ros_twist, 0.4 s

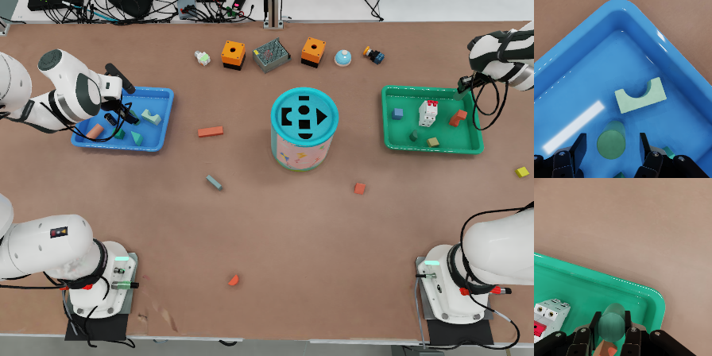R 588 -648 102, 20 5 -98, 24 -97 0, 30. L 513 518 52, 14 -15 -98, -72 -69 0, 62. Camera -98 3 1024, 36 2 -93, 1 -100 -2

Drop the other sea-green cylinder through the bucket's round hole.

right_twist: {linear: {x: 0.000, y: 0.001, z: 0.000}, angular: {x: 0.00, y: 0.00, z: 0.00}}
right_gripper: {position: 0.000}
left_twist: {linear: {x: 0.000, y: 0.000, z: -0.002}, angular: {x: 0.01, y: 0.00, z: 0.00}}
left_gripper: {position: 0.022}
